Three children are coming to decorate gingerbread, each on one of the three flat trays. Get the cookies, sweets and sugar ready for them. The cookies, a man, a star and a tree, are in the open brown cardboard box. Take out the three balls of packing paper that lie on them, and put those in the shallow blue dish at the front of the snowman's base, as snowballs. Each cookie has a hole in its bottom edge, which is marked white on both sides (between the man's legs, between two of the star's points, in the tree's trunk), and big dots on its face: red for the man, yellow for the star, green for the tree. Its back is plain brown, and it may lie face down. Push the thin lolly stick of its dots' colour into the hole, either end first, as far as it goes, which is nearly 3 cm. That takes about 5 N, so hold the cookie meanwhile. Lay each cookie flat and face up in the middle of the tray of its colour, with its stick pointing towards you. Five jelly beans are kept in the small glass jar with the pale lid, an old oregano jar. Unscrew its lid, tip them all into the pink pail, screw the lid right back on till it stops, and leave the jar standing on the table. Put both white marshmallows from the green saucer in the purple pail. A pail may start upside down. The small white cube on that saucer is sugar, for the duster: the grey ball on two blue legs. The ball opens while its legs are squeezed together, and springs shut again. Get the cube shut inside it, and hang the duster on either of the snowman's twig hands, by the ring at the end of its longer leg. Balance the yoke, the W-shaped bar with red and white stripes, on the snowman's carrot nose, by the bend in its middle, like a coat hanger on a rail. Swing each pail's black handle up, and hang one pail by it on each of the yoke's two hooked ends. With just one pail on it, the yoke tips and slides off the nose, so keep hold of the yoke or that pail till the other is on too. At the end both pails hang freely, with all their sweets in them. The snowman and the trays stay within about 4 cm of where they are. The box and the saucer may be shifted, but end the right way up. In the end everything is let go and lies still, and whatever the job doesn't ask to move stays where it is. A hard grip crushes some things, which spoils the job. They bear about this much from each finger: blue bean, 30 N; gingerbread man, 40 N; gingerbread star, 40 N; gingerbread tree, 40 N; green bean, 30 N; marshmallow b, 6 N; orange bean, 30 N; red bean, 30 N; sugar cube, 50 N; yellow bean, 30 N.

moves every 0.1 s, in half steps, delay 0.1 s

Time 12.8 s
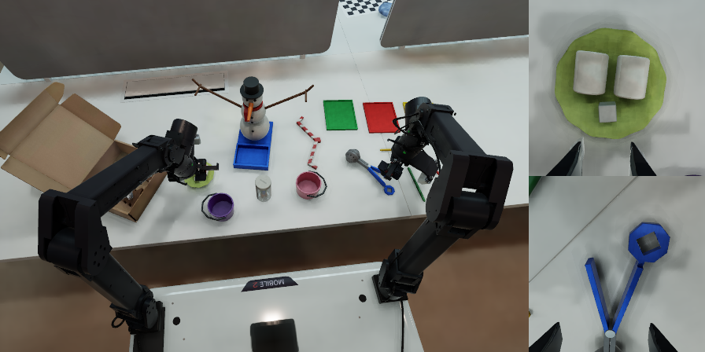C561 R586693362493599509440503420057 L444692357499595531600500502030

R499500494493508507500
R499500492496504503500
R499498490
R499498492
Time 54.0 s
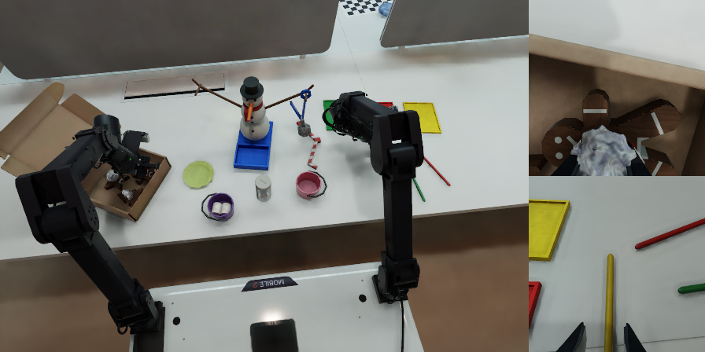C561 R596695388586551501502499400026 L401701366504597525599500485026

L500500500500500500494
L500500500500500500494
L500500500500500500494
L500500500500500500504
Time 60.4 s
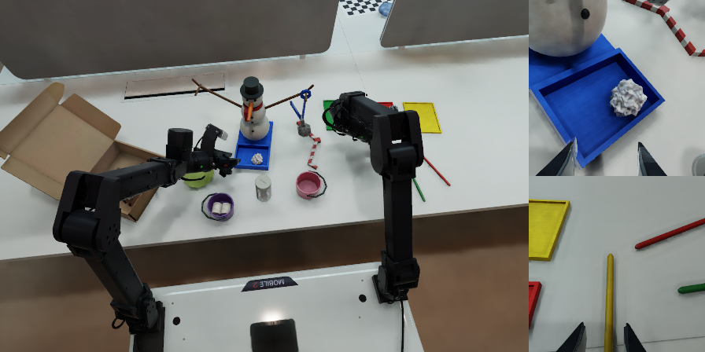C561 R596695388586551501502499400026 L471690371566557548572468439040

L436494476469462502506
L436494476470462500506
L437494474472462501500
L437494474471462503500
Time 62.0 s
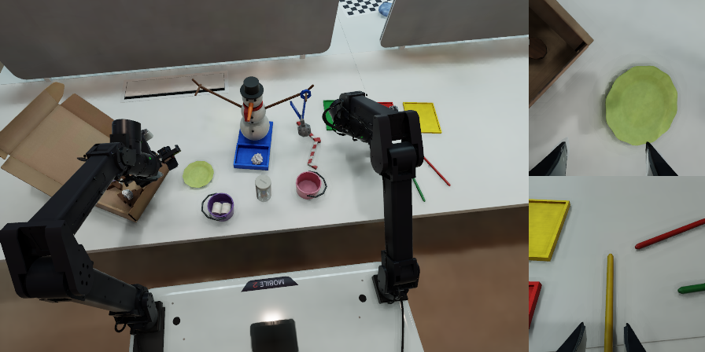C561 R596695388586551501502499400026 L427684357516590541585467541049

L437514468471460503509
L439512468471460503509
L440512466472462501505
L440510464472462501500
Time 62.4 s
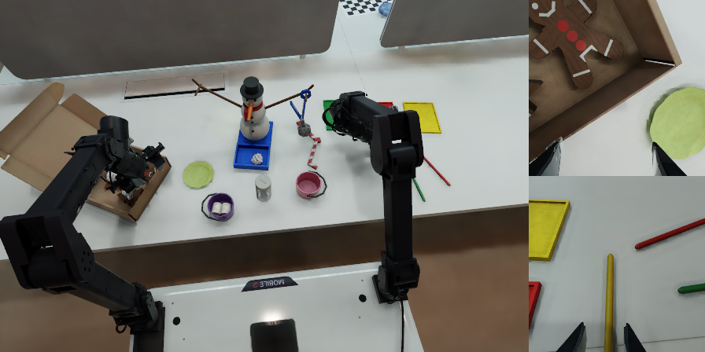C561 R596695388586551501502499400026 L414686353505596528571477567058

L442510465471462503500
L450510468473466503500
L463508471478474501500
L471506474482478500500
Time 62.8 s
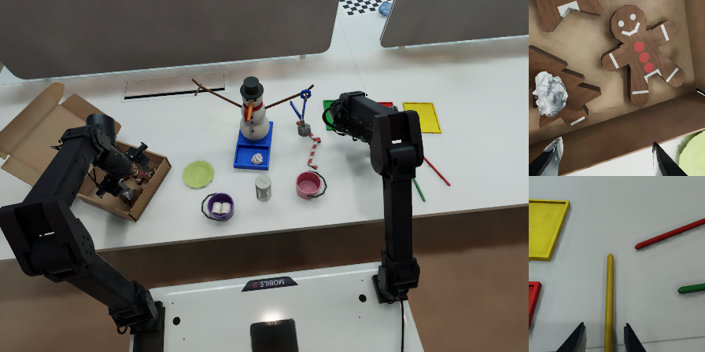C561 R596695388586551501502499400026 L405687350500599516558487581058

L473504476484480500500
L477504477486484500500
L480504479486486502500
L484504480488488501500
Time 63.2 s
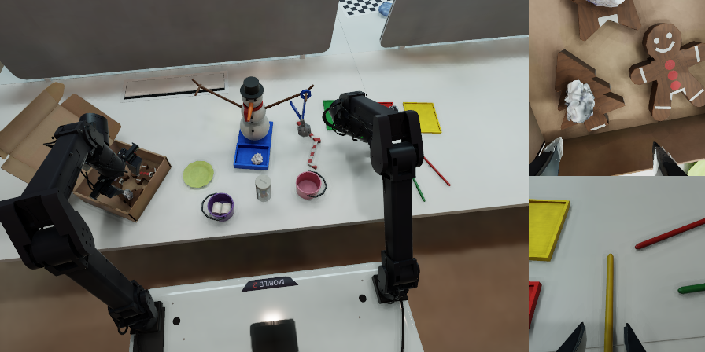C561 R596695388586551501502499400026 L400687348498600509548493587058

L488504482490490501500
L486502480490490501500
L486502482488488501500
L486502480488488501500
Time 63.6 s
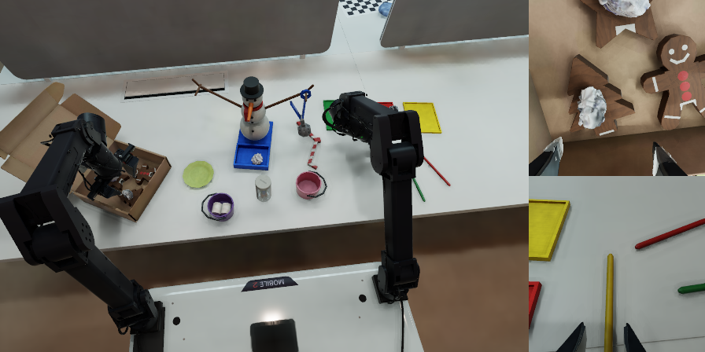C561 R596695388586551501502499400026 L398688347497600506545496589058

L492502483490492501500
L496502483494496499500
L498502486
L500502486
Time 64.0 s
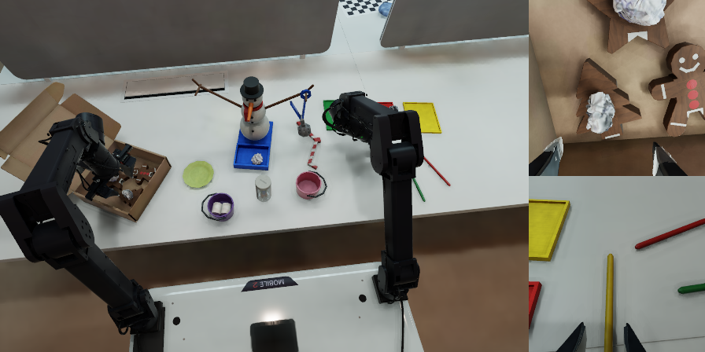C561 R596695388586551501502499400026 L397688347497600504542498591058

L501500488
L501500488
L501500490
L501500492
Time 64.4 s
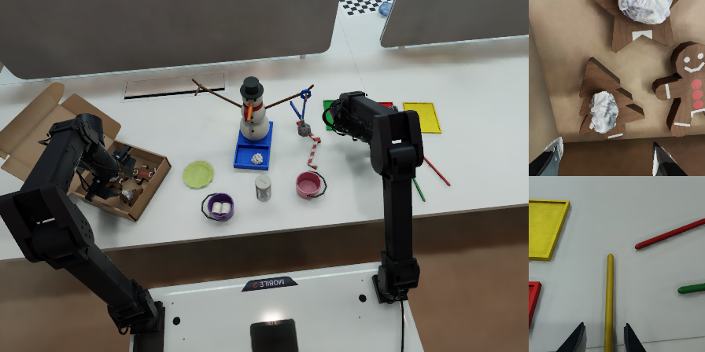C561 R596695388586551501502499400026 L397688346497600503541499591058

L499498496
hold
hold
hold
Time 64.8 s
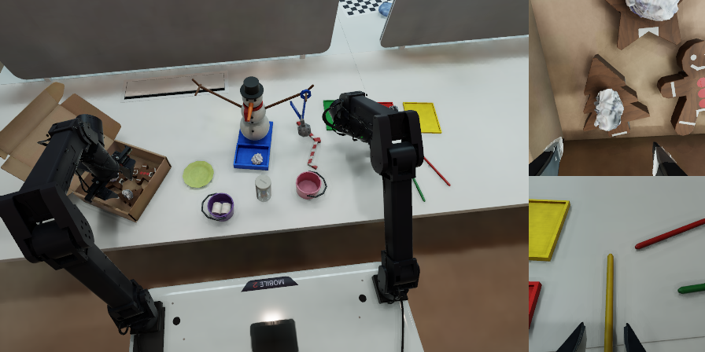C561 R596695388586551501502499400026 L397688345498600501541500591058

hold
L500508500
L498518502
L498532504
L495538505
L496538503
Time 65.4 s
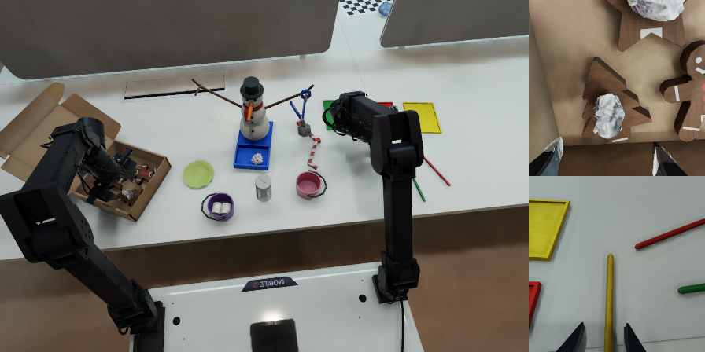C561 R596695388586551501502499400026 L397691345497600502541499591058

L496530503
L497524506
L498522504
L498522502
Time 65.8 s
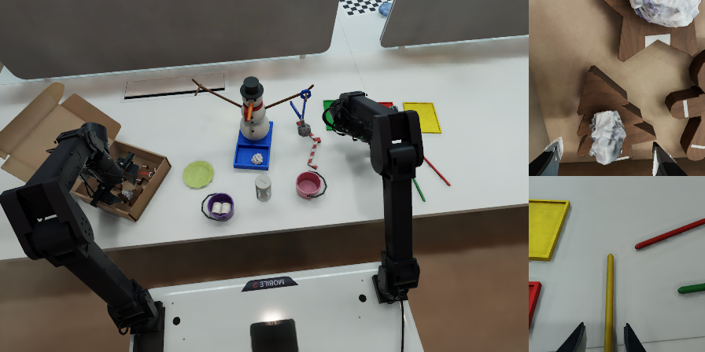C561 R596695388586551501502499400026 L396696345497600502541499591058

L498522502
L498520504
L498518502
L498516502
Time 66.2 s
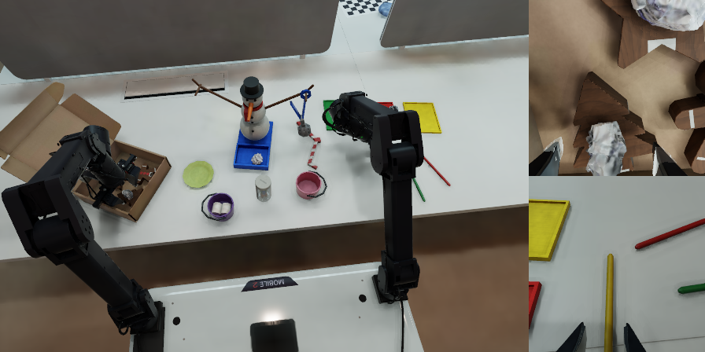C561 R596695388586551501502499400026 L396699345497600502540499591058

L500512502
L500510502
L500508500498500500494
L500508500498502500494
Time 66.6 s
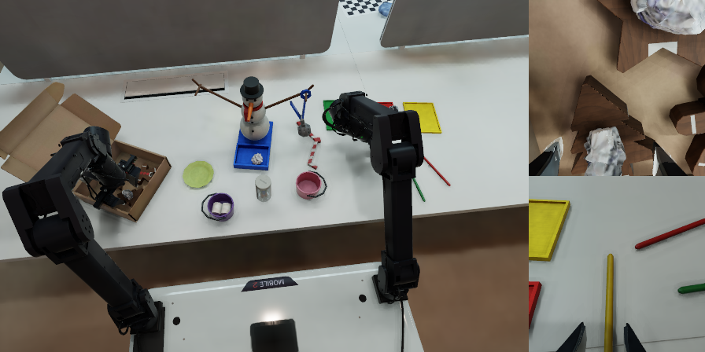C561 R596695388586551501502499400026 L396700346497600502540499592056

L500506500498502500488
L500506500500502500488
L500504500500500500488
L500502500500500500488
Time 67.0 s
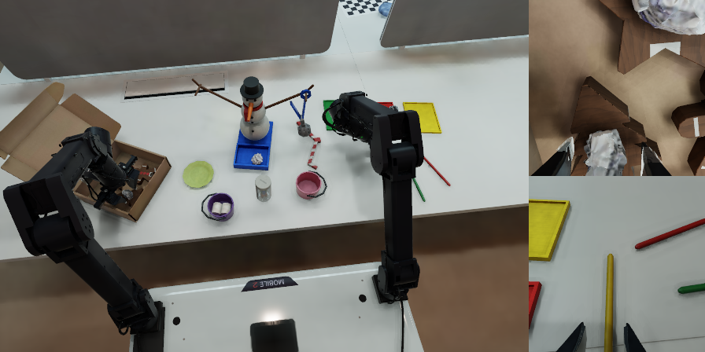C561 R596695388586551501502499400026 L396700345497600502540500591042

L500502500500500500488
L500502500500500500488
L500502500500500500488
L500500500500500500488
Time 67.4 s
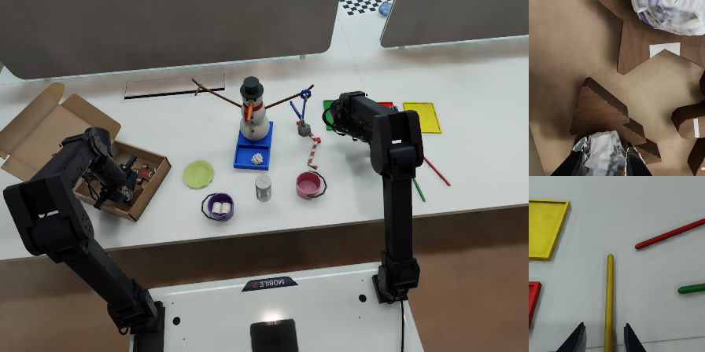C561 R596695388586551501502499400026 L396700346497600502540499591022

L500500500500500500488
L500500500500500500491
L500500500500500500493
L500500500500500500495
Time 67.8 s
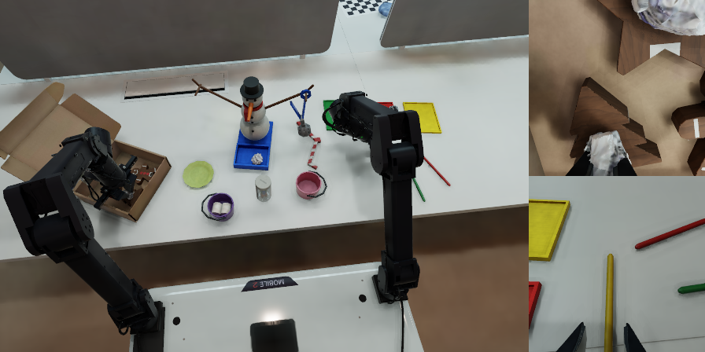C561 R596695388586551501502499400026 L396700346497600502540499591013

L500500500500500500495
L500500500500500500504
hold
hold
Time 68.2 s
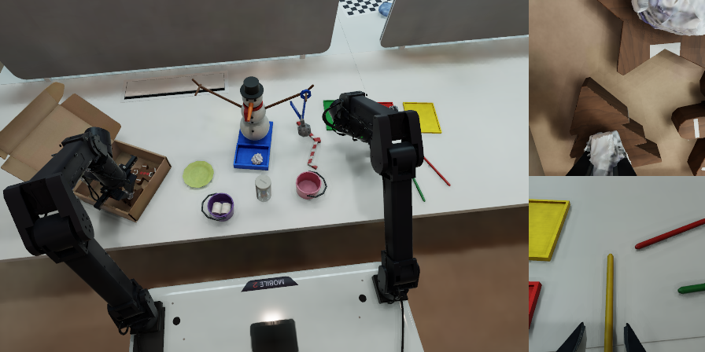C561 R596695388586551501502499400026 L396700346497600502540500591013

hold
L500500500500500500540
L500500500500500500540
L500500500500500500533
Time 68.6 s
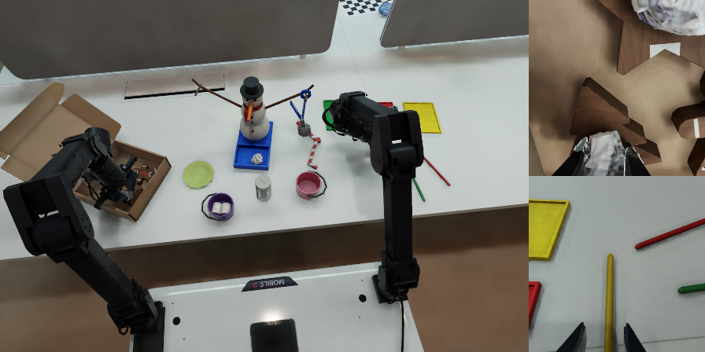C561 R596695388586551501502499400026 L396700346497600502540500591035

L500500500500500500514
hold
hold
hold
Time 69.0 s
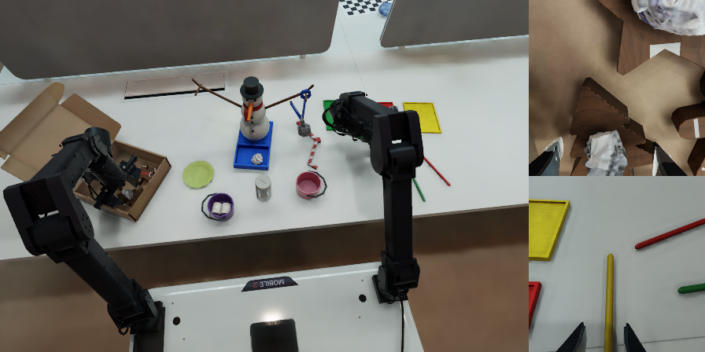C561 R596695388586551501502499400026 L396700346497600502540500591058

hold
L500490500
L500480498
L502458498
L502438498
L502440496
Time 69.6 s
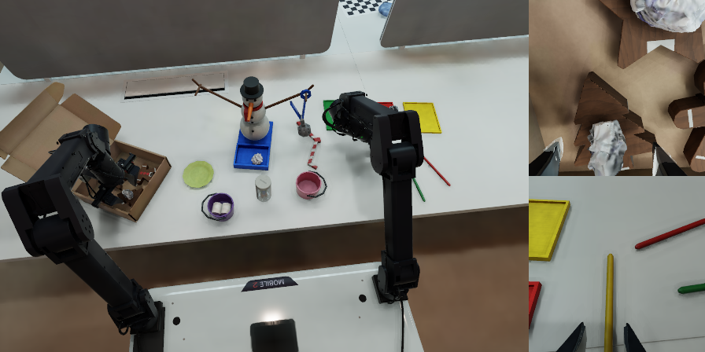C561 R596695388586551501502499400026 L396696346497600502540500591058

L503450494
L503472494
L502486496
L502492496
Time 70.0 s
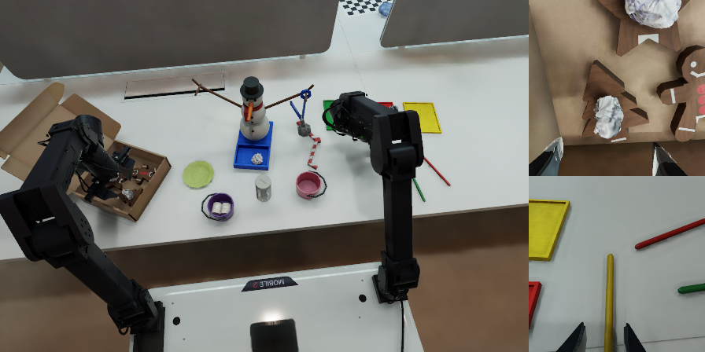C561 R596695388586551501502499400026 L396689345497600501540500591058

L500494498
L500494498
L500494500
L500496500
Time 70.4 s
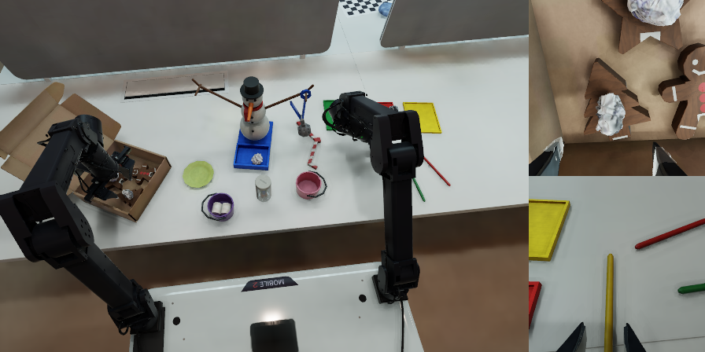C561 R596695388586551501502499400026 L396688345497600501540500591058

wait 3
L500508500
L500518502
L500532502
L500538504
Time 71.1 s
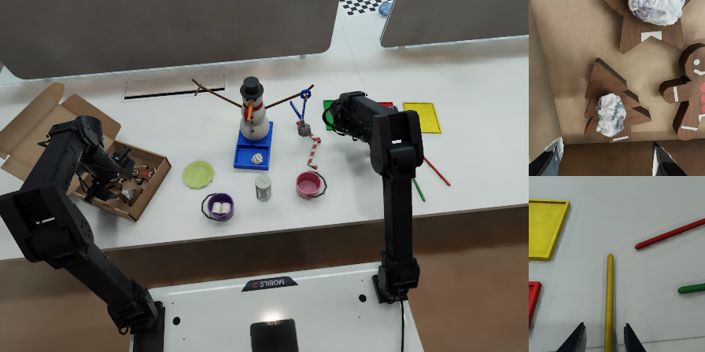C561 R596695388586551501502499400026 L396690345497600502540500591058

L500538504
L500530504
L500526504
L500524504
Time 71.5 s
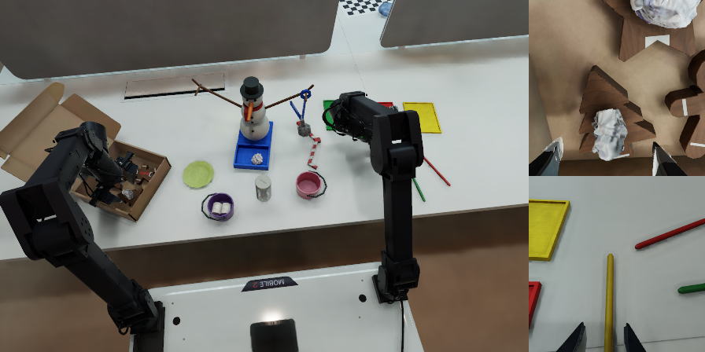C561 R596695388586551501502499400026 L396695345497600502540499591058

L500524504
L500522502
L500520502
L500518502
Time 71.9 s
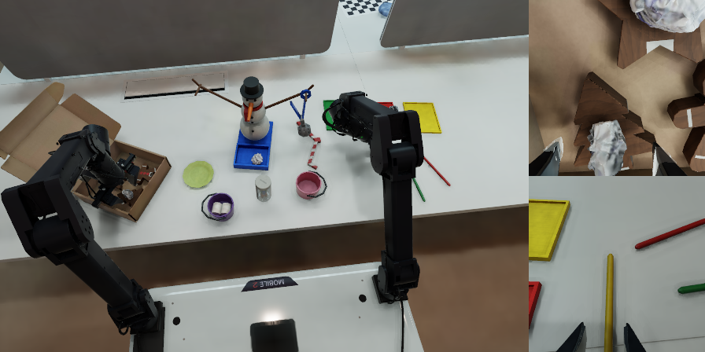C561 R596695388586551501502499400026 L396698346497600502540499591058

L500518500
L500514500
L500510500
L500508500498500500494
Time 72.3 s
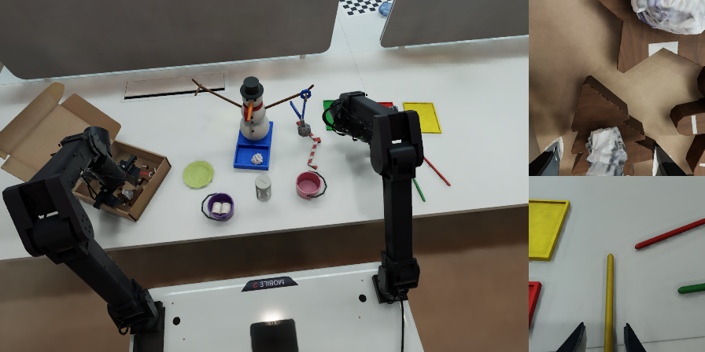C561 R596695388586551501502499400026 L396700346497600502540499591058

L500508500498500500494
L502506500498500500488
L502504500500500500488
L500502500500500500488
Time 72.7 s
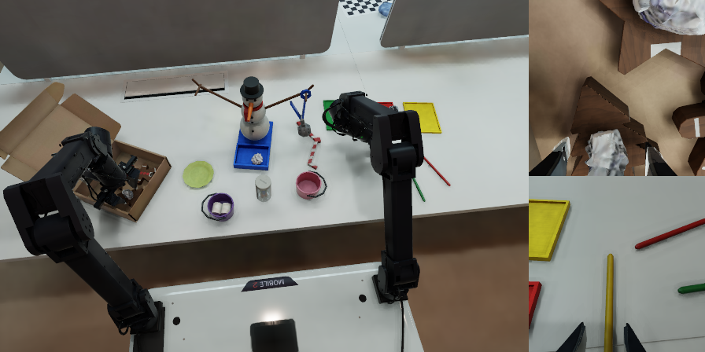C561 R596695388586551501502499400026 L396700345497600501541500591046

L500502500500500500488
L500500500500500500488
L500500500500500500488
L500500500500500500488
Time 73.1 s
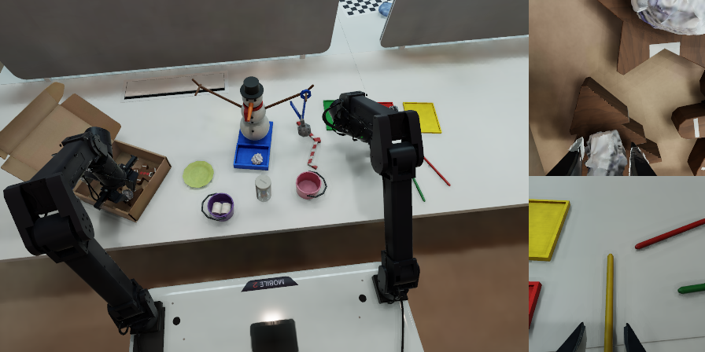C561 R596695388586551501502499400026 L396700346497600502541500591028

L500500500500500500488
L500500500500500500488
L500500500500500500491
L500500500500500500493
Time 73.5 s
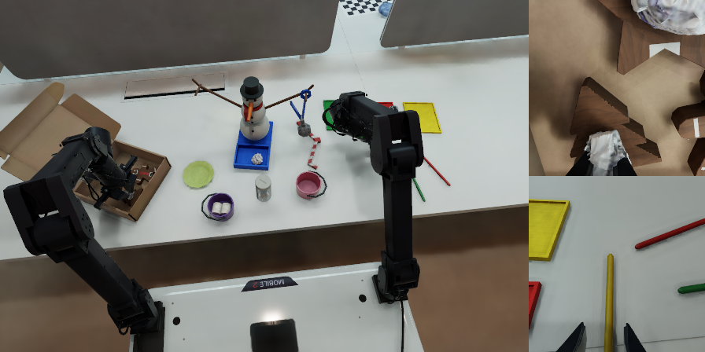C561 R596695388586551501502499400026 L396700346497600502541500591013

L500500500500500500495
L500500500500500500495
L500500500500500500504
hold
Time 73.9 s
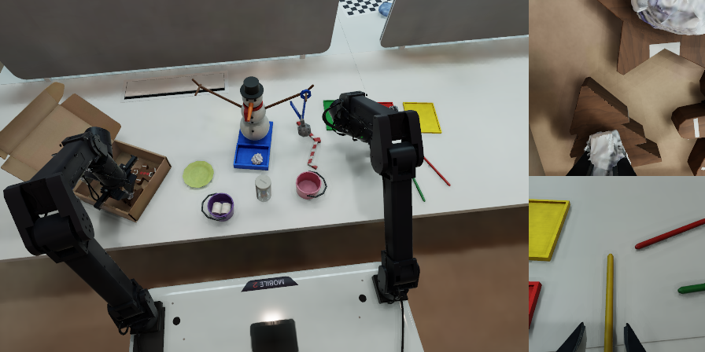C561 R596695388586551501502499400026 L396700346497600502541500591013

hold
hold
L500500500500500500540
L500500500500500500540
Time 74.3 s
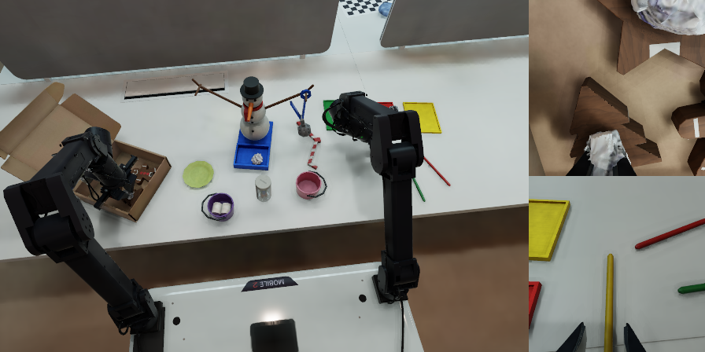C561 R596695388586551501502499400026 L396700346497600502541500591025

L500500500500500500533
L500500500500500500514
L500500500500500500505
hold
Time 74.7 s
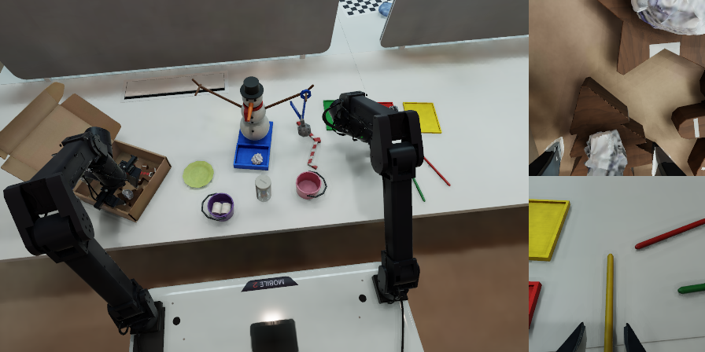C561 R596695388586551501502499400026 L396700346497600501541500591057

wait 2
L500492500
L500482500
L502458498
L502440496
L504440497
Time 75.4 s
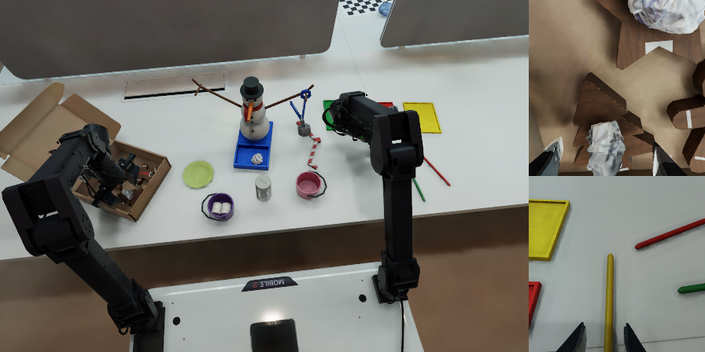C561 R596695388586551501502499400026 L396694346497600502541500591058

L505450495
L505472493
L503486494
L500494498
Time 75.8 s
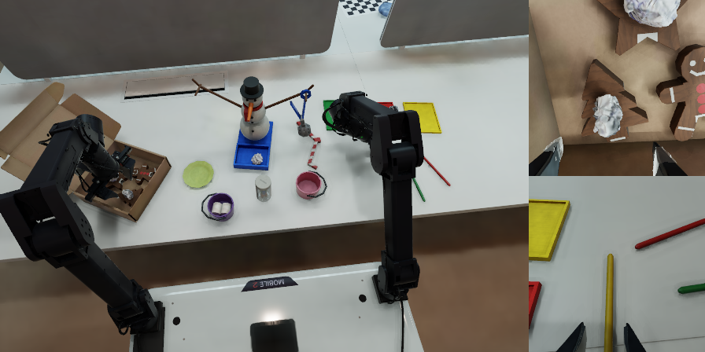C561 R596695388586551501502499400026 L396689346497600501541500591058

L500494498
L500494498
L500494498
L500494500
hold
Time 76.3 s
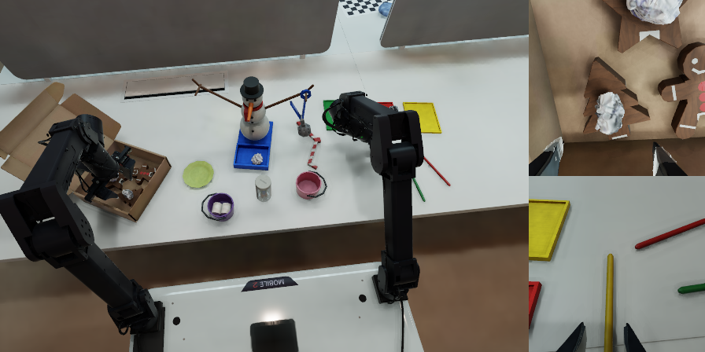C561 R596695388586551501502499400026 L396689345497600501541500591058

hold
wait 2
L500510500
L500518500
L500532502
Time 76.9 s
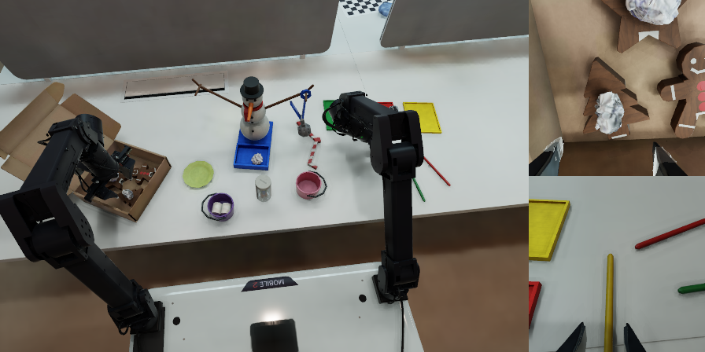C561 R596695388586551501502499400026 L396689345497600501541500591058

L498538504
L497538506
L498530504
L498524504
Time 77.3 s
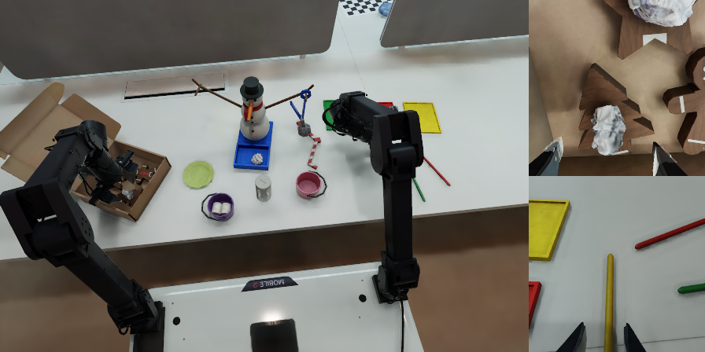C561 R596695388586551501502499400026 L396695345497600502541500591058

L498524502
L500524502
L500522502
L498520502
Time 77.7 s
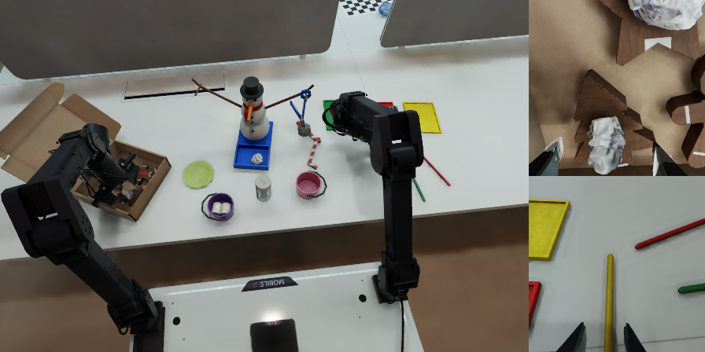C561 R596695388586551501502499400026 L396698346497600502541500591058

L498520500
L500518500
L500512500
L500510500
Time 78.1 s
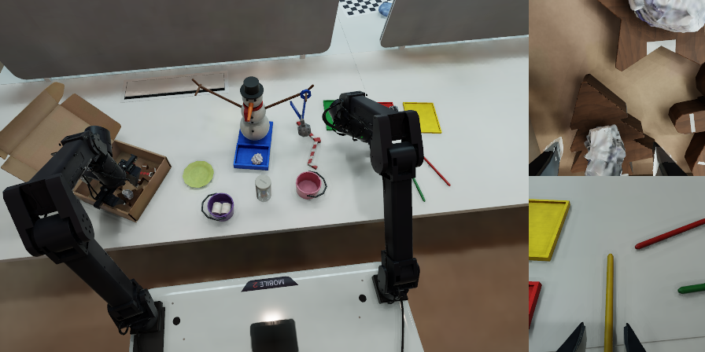C561 R596695388586551501502499400026 L396699346497600502541500591058

L500508500498500500494
L500508500498500500494
L500508500500500500488
L500506500500500500488
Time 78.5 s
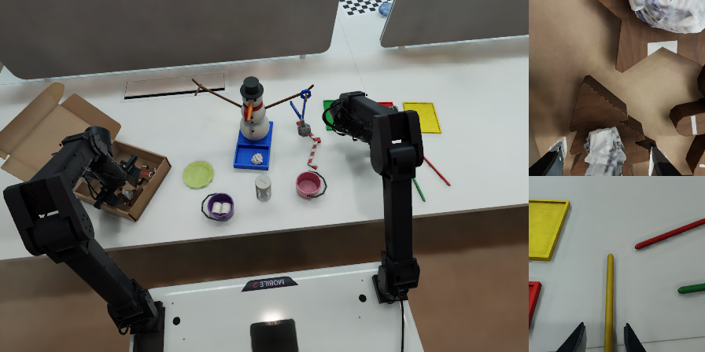C561 R596695388586551501502499400026 L396700346497600502541500591049

L500504500500500500488
L500502500500500500488
L500502500500500500488
L500502500500500500488
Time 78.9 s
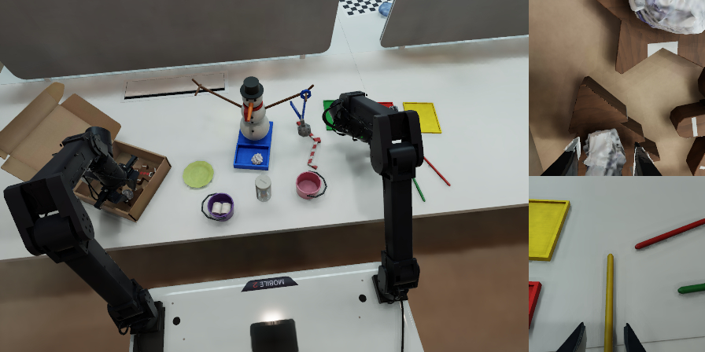C561 R596695388586551501502499400026 L396700346497600502541500591033

L500502500500500500488
L500500500500500500488
L500500500500500500488
L500500500500500500491
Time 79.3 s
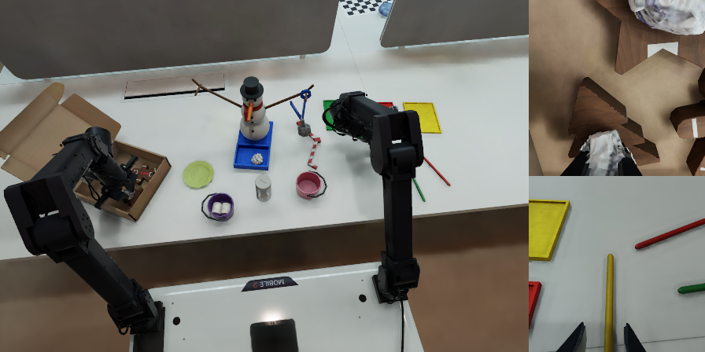C561 R596695388586551501502499400026 L396700346497600502541500591015

L500500500500500500493
L500500500500500500495
L500500500500500500495
L500500500500500500504
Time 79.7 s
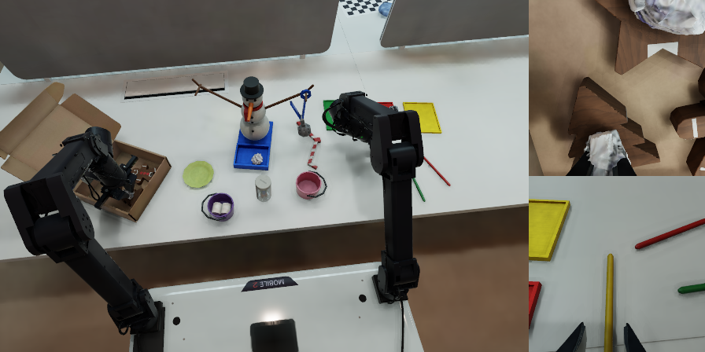C561 R596695388586551501502499400026 L396700346497600502541500591012

hold
hold
hold
L500500500500500500540
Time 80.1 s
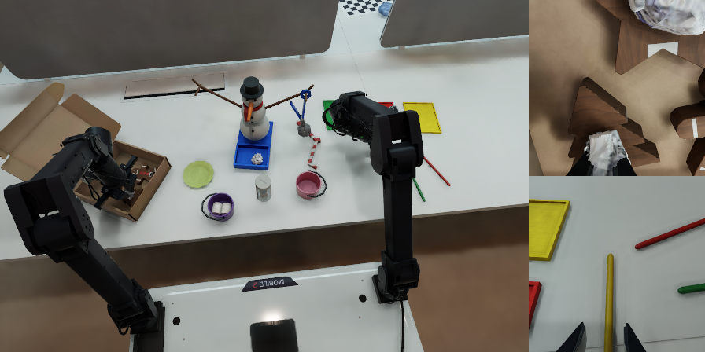C561 R596695388586551501502499400026 L396700346497600502541500591013

L500500500500500500540
L500500500500500500533
L500500500500500500514
L500500500500500500505
